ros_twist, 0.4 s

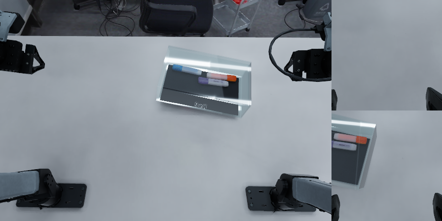R 279 -352 284, 54 3 -84, 5 -100 0, 94. L 287 373 284, 48 -5 -88, -13 -99 -1, 89. Camera -80 3 712, 48 0 -88, 1 -100 1

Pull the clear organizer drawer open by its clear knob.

right_twist: {linear: {x: -0.037, y: 0.229, z: -0.120}, angular: {x: -0.01, y: -0.46, z: -0.16}}
right_gripper: {position: 0.094}
left_twist: {linear: {x: 0.057, y: -0.215, z: -0.097}, angular: {x: -0.09, y: -0.11, z: -1.22}}
left_gripper: {position: 0.077}
